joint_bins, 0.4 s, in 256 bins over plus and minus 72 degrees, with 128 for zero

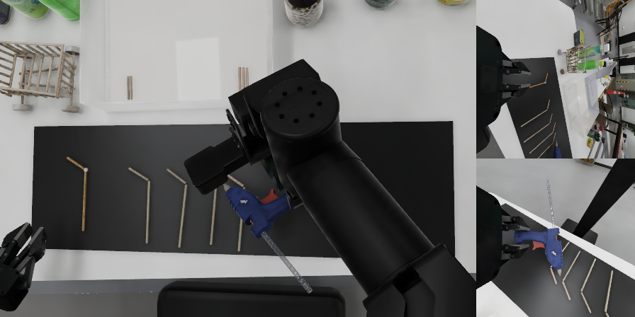R joints -75 -20 109 -54 -16 2 89, 432 -170 97, -52 -9 -85, 72 48 -49, 32. L joints -18 81 -70 -124 71 0 31, 362 268 104, 71 -21 -67, -28 -96 0, 21. Camera 444 -207 862, 5 16 -99, -1 -99 -16

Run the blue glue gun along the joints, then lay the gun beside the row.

132 132 130 145 132 109 128 0 128 128 128 128 128 128 128 50
